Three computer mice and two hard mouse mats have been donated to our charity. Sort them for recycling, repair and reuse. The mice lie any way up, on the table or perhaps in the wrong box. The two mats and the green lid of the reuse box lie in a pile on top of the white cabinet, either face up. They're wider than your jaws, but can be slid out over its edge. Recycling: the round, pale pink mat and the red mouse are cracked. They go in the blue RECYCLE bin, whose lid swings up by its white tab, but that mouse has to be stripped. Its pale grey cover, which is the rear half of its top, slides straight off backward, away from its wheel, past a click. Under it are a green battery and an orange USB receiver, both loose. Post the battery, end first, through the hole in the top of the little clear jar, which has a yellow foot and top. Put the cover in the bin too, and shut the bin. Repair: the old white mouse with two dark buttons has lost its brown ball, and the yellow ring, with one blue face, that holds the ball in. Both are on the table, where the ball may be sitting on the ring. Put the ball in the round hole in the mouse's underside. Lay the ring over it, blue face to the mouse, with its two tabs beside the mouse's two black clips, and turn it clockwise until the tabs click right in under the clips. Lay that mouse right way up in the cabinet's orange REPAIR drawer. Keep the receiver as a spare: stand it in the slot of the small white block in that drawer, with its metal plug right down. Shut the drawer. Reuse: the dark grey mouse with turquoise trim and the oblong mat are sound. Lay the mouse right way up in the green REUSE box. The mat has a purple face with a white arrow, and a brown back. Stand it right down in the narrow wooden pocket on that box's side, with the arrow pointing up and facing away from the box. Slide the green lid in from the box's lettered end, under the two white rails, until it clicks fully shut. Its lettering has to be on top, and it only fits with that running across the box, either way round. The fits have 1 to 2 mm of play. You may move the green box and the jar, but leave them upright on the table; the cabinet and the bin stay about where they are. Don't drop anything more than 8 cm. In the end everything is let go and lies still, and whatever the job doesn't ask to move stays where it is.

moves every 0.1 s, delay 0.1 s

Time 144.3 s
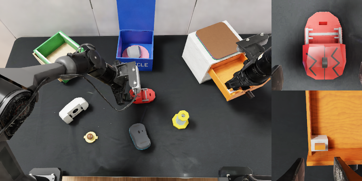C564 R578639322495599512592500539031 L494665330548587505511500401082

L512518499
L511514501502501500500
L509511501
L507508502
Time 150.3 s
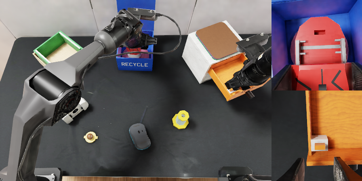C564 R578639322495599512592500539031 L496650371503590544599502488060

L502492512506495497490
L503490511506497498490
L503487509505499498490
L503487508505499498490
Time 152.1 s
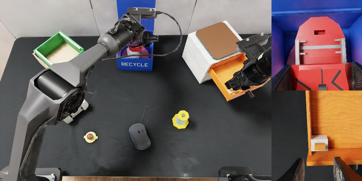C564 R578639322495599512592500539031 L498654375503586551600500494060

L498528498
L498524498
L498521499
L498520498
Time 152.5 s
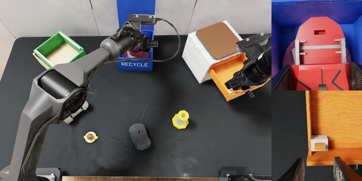C564 R578639322495599512592500539031 L498659375503586550600500494060

L498517498
L497517498
L497518497
L497519497
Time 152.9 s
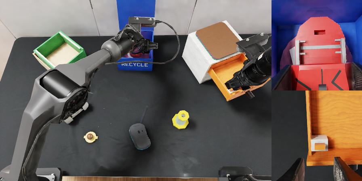C564 R578639322495599512592500539031 L498662375503586551600500494060

L497516497
L497513497
L497511497
L497510498
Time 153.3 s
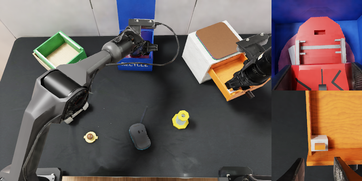C564 R578639322495599512592500539031 L498663375503586551600500494060

L497510497
L498509497
L498506498
L499502500
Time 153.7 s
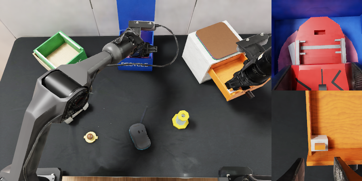C564 R578639322495599512592500539031 L497666375502587549600501494060

hold
hold
hold
R486502493498500499540 L500499501500500499514
R473504487497501498540 L500499501500500499511
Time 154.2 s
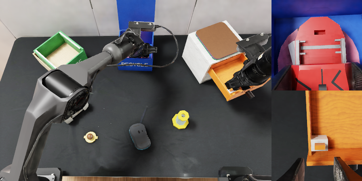C564 R577639322495599512592500539046 L497666374502587549600501494063

R472505485497501498532 L500499501500500499507
R470506481496501498513 L499500500
R468507478496502498500
R464507476496502498500
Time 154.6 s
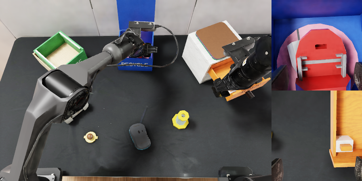C564 R566640317497599510592499539078 L498666375503587550600501493070

R476506482497502499500
R476506483 L499491499
R473507481 L499481499
R466508477499502499500 L498473499
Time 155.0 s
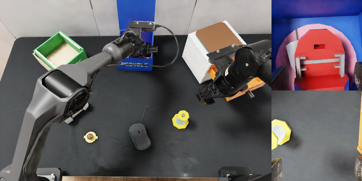C564 R557642313498600508592499538078 L498665375503587549600500493070

R477506483 L497478499
R476506484 L497477499
R472507483502502501500 L497475498
R465508480502502501500 L496471498
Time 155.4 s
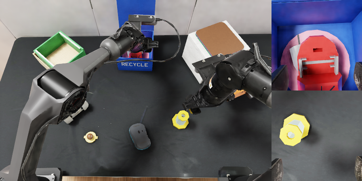C564 R548643306499600507593498537078 L498658375504587550600499493070

R475506486502503501500 L497477498
R475506487502503502500 L497487499
R472509484503502502500 L497496499
R466511481503502502500 L497499498
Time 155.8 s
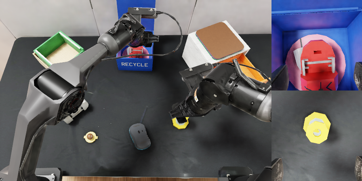C564 R537644300497599510594500535078 L498651375504587550600499493070

R475510486 L497500498
R475511486502502502500 L497500499
R472512484503502503500 L498499499
R466514480504501504500
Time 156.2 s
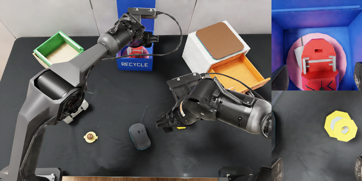C564 R527646294494599514594501534078 L498651374503587549600500493070

R476512486502501502500
R476514487503501503500
R472516486503501503500
R468518484504501504500
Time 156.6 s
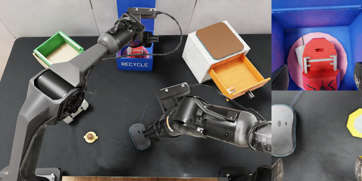C564 R518649289489598518594504533078 L498651374503587549600500494070

R476515487503501503500
R481516491503500503500
R486518494502500502500
R487519496502499502500
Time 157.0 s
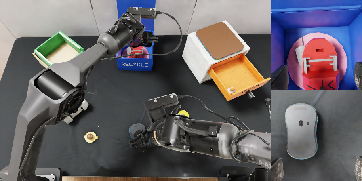C564 R510653285485597521594507533078 L498651374503587549600500494070

R489518496
R491515497
R494513497501499500500
R495512497
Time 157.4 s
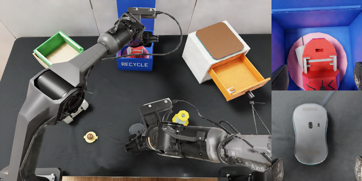C564 R507657285484596522594508533078 L498651374503587549600500494070

R495512497501499500500
R495512497
R496512497501499500500
R498510497
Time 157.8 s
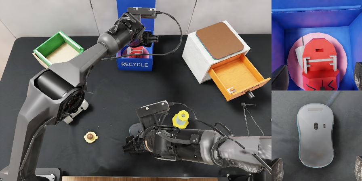C564 R505659284483596523594509533078 L498651374503587549600500494070

R499507498
R501506499
R502506499
R502506499
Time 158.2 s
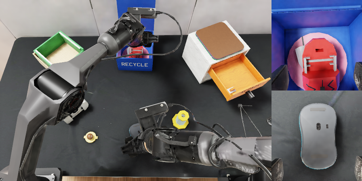C564 R504660284482595524594510533078 L498651374503587549600500494070

R501506499
R501505499
R501503499
hold
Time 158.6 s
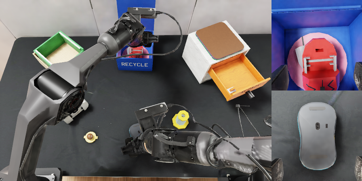C564 R504661284483596524594509534078 L498651374503587549600500494070

hold
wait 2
R498510502
R496518503
R496521504
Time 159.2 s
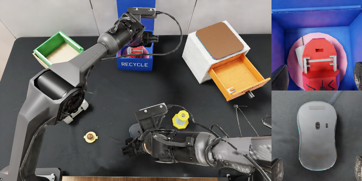C564 R504664284483596524594508534078 L498651374503587549600500494070

R496518505
R496515505
R497512505
R499509505
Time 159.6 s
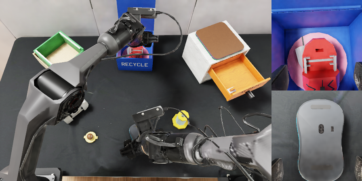C564 R502669284483596523593508535078 L498651374503587549600500494070

R500508505
R500508505
R500508504
R500508504
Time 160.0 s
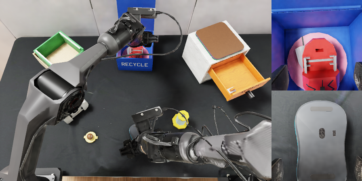C564 R502672285482596524593509535078 L498651374503587549600500494070

R500505504
R500503504
R501501503
R501500503
